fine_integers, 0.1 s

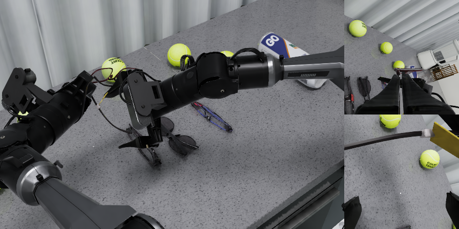R 369 95 159, 62 48 -62, 78 -27 57, 100. L 397 139 241, 54 -81 -22, -32 -44 84, 2. Camera -174 404 724, 58 -47 -67, -63 -78 0
36917,9527,15865,20599,18529,13395,9980,39715,13921,24057,18632,430,7922,238

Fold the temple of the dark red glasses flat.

37151,9808,17884,20341,18376,14263,9980,39717,13920,24060,18639,432,7915,0
